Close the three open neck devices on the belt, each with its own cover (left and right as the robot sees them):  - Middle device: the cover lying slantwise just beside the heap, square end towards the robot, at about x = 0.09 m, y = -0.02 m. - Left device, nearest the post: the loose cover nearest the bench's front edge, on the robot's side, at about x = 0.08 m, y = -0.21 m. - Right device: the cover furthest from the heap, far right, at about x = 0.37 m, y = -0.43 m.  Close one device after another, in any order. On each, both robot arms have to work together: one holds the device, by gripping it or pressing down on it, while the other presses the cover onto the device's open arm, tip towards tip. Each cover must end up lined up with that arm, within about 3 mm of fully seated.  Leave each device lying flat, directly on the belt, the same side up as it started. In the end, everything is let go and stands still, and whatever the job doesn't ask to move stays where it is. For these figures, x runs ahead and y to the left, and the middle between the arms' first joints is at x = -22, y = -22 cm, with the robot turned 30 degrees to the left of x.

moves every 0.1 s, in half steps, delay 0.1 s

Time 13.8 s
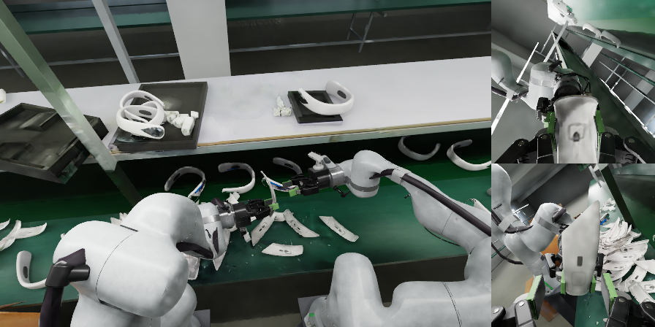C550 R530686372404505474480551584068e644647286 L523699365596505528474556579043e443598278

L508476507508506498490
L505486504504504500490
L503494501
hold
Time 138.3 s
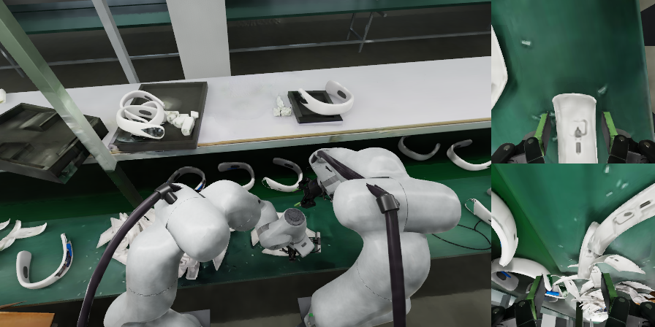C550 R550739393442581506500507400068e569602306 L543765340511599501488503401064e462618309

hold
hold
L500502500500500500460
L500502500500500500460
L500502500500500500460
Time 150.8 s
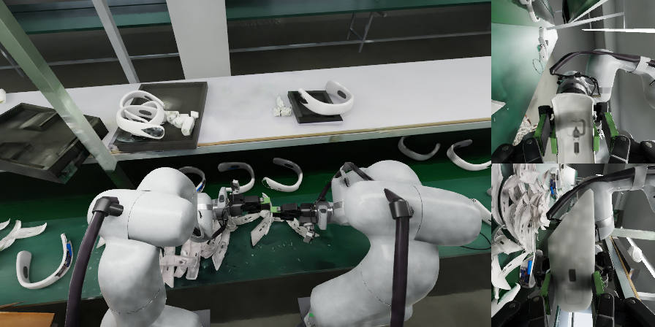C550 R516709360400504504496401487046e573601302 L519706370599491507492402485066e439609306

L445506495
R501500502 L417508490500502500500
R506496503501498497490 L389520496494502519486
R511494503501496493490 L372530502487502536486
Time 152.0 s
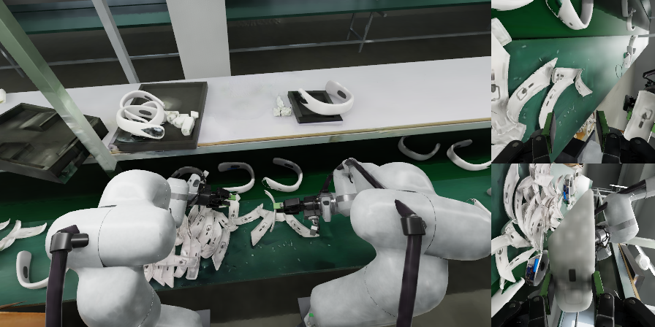C550 R521706363401515499485403482046e574599295 L475724384582555516555417502052e433602292

R535488497501486477490 L424530545504492559500
R535488497501486477490 L427526546505490556500
R533490498499486478490 L433524549508490553500
R533490498499488478490 L436524550508488550500
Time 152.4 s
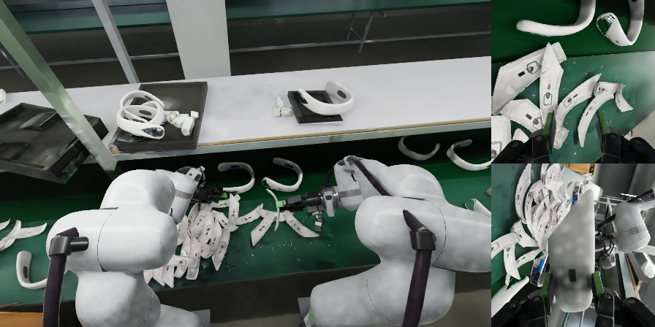C550 R524704364403523495478405479046e574598290 L462730392560577523577437508052e434601290

R533490498499488478490 L441526554508488550500
R534490500501488477490 L442530558508486550500
R536490499501486477490 L446536560509486547500
R534490500501486477490 L449540566511484546500
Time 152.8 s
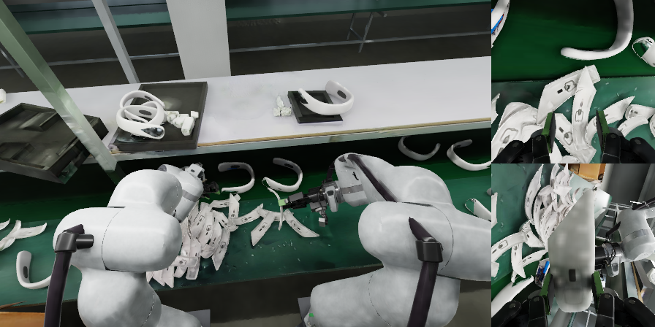C550 R527703364406532491471407476046e574597286 L451733400534588533590460515052e437602292

R534492500501488477490 L453540568512484544500
R532492501499488478490 L456538571513482541500
R531494499499488478490 L461534571513482536500
R530494497499488478490 L462532570512482535500
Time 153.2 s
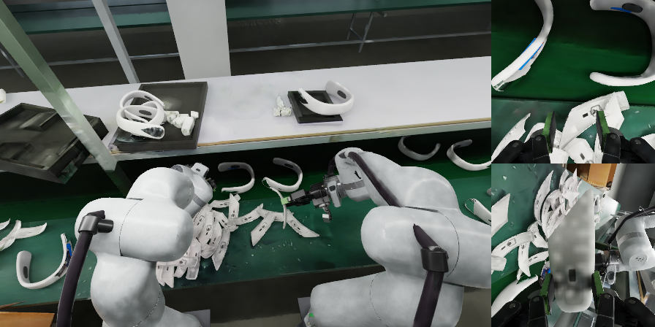C550 R529701365408538488466410474046e575597284 L444737407514591540594475524052e441605298

R529494498499490478490 L465528566510484531500
R529494498500490479490 L469524564511484528500
R529494498499490480490 L472522562511484528500
R529496498499490480490 L475520563511486526500
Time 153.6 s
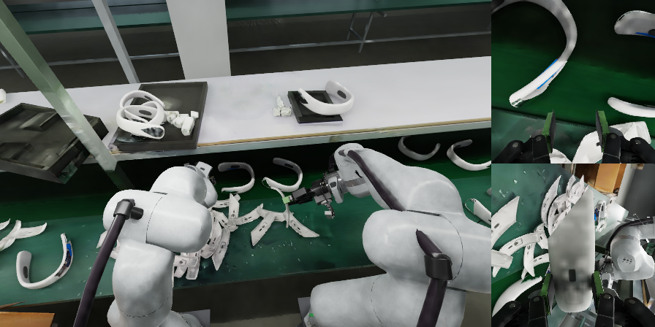C550 R531700366411543486462412471046e575597282 L438741414497589545593486534052e450610304

R529496498499492480490 L477520562510484527500e596564535
R527496499499492480490 L476520565510484527500
R527496499499492480490 L473518564510482527500
R530496500500492479490 L476516565511484526500
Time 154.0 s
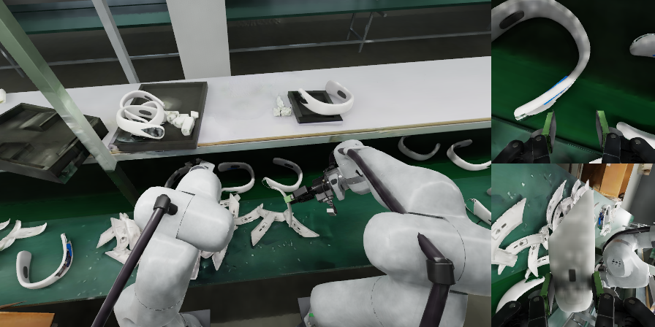C550 R533699366414548484458414470046e575596281 L434744421481586548588494546052e464619309

R530496500500492479490 L477516564510484527500
R530496500501492481490 L479516563509482525500
R529496498500492482490 L480516560508480523500
R529496498500492482490 L483514561507480521500
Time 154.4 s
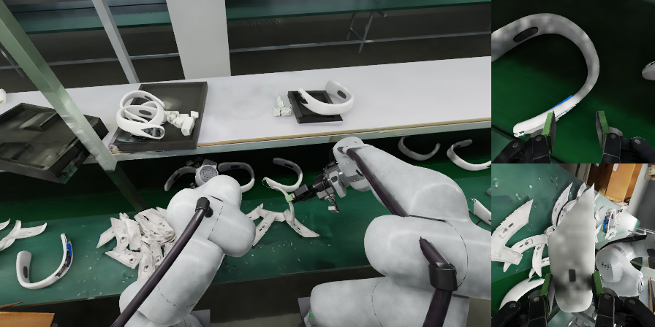C550 R535698367416552482455417467046e574596280 L431746427470581549584498555052e475629311

R530496500499492480490 L483514561507480521500
R530496500499492480490 L485512560506478520500
R528496501499492480490 L485510560508476519500
R528496501499492480490 L485508560508476519500
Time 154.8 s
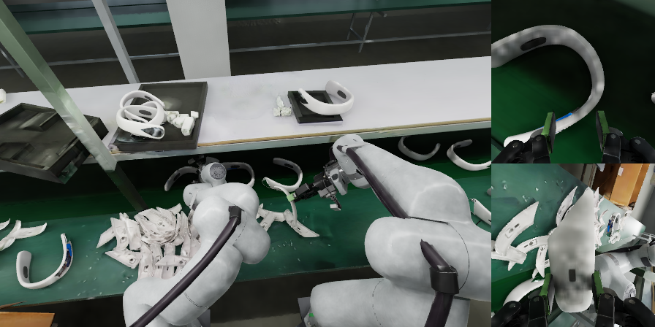C550 R537698367419556481453419466046e574596279 L429748434458578547576501565052e486642312

R530496500499492480490 L485508562506474520500
R530496500499492480490 L485508562506472520500
R532494501500492479490 L486508564506472520500
R532494501500492479490 L487506566506472520500
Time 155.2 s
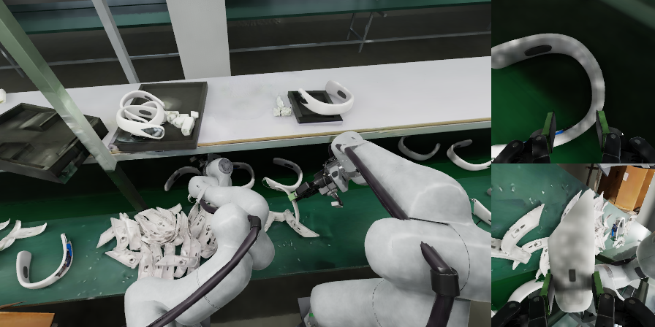C550 R538697367423560479449422464046e574596279 L426750441447574541563502578052e492659314

R532494501500492479490 L486506564504472520500
R530494502500494482490 L485504562501470520500
R530496500500494482490 L483504561500472518500
R530496500500494482490 L482502560500474518500
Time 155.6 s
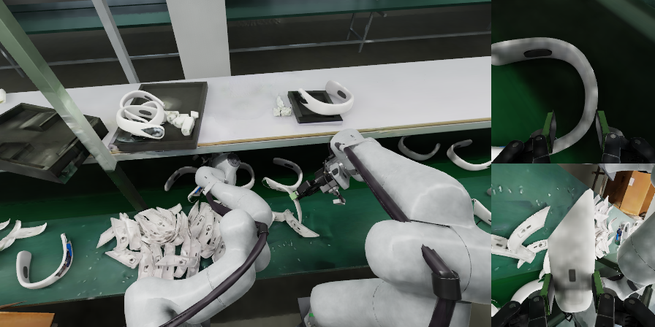C550 R540696368426563478447425461046e574596278 L426752448437571533549502587052e492672317

R530496500500494482490 L482500555500476516500
R528496501500494482490 L482498551498478517500e437534556
R527496499500494482490 L485494544497480515500e440522553
R527498499499496485490 L488492538498484513500
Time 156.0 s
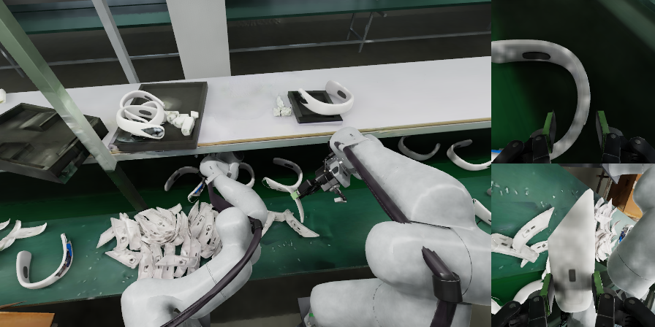C550 R541695368428566477445426460046e574596277 L424754453432568526538503592052e487678323

R524498498499496485490 L493490529498490508500
R524500498498496488490 L492492520496494509500
R522500499498496488490 L495494512497498511500
R522500499498498488490 L497494506497500511500e487500509
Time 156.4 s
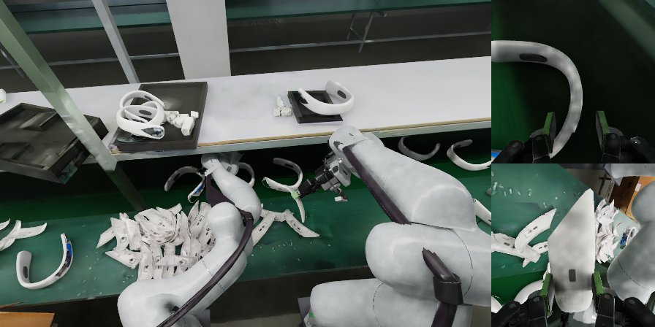C550 R542695368429567477445428459046e574596277 L423754457430568522532502595052e481679327

R521502498498498488490 L496492505497502511500e492498506
R518500500497498490490 L496492502497502511500
R511498499499498494490 L495488503496502509500
R504498500 L496488502497500506500
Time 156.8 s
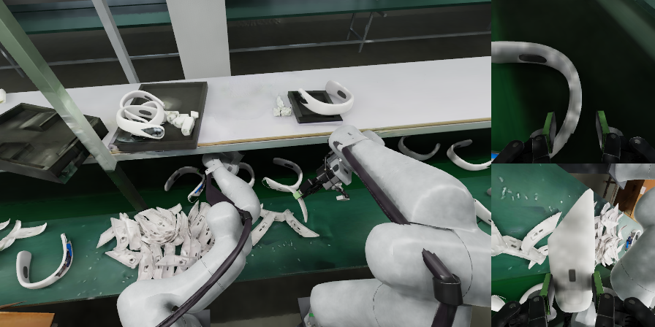C550 R544695368433570476442430459046e574596277 L423754458428566522532504595052e480680328

R501500497 L498492501
L498496501
hold
hold
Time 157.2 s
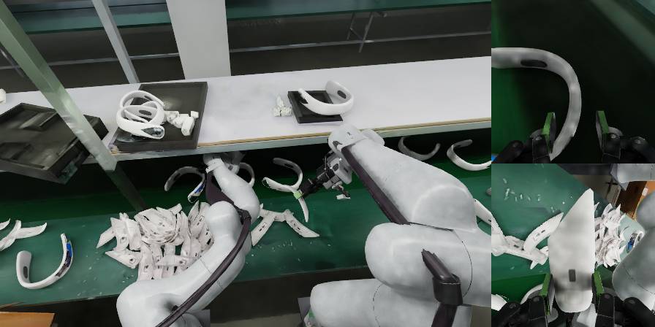C550 R544695369434571476441431459046e574596277 L423753458427565521532506595052e479680329

hold
L503500496
hold
hold
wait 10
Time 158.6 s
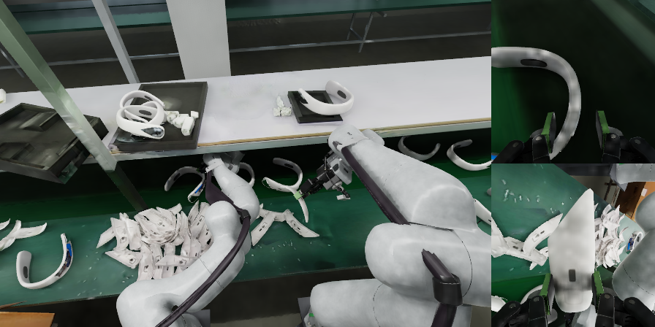C550 R544695368434571475441430459046e574596277 L423753458427565521532506595052e479680329

hold
L495504498
L491508500499500498500
L481522503499500494500
L472532508497500490500
L458548515497500486500e451494531
L450558525497502481500e435496539
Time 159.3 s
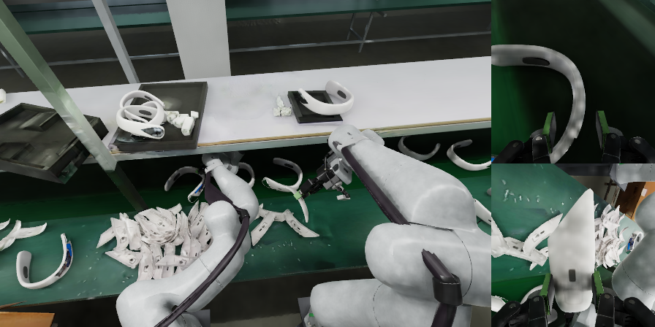C550 R544695368434571475441430459046e574596277 L421756457428566519530507595052e477680330

L453554532498502479500
L458546536499502480500
L472528533500504487500
L484520529500506491500
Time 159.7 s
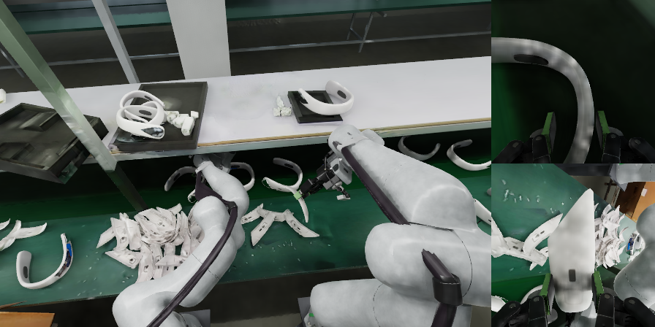C550 R544695368434571475441430459046e574596277 L414764457433573515528506596052e471679334

L495512525499508494500
L500508521498508496500
L500506518499508498500
L498506517499508498500
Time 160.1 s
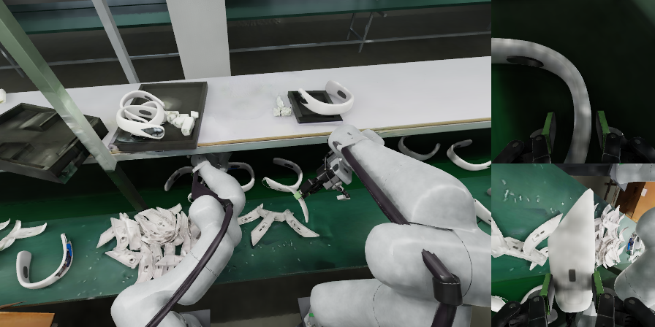C550 R544695368434571475441430459046e574596277 L413765459435574516529505596052e468680335

L495506516499506498500
L494506514499506498500
L494506514
L495506512
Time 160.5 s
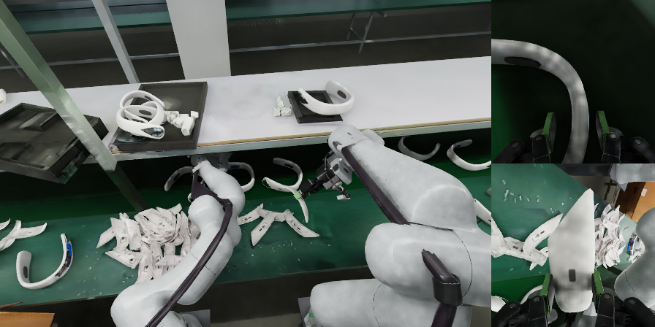C550 R544695368434571475441430459046e574596277 L413765459435575516530506595052e467680336

L498506508
L500506504
L502506504
L503506501
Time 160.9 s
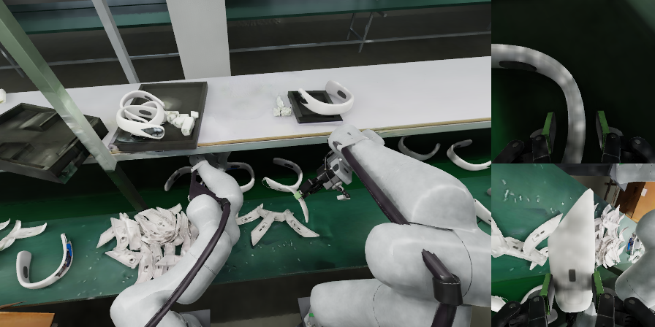C550 R544695368434571475441430459046e574596277 L412765461436575517531505595052e466680336

L500506500
L500504500
hold
hold
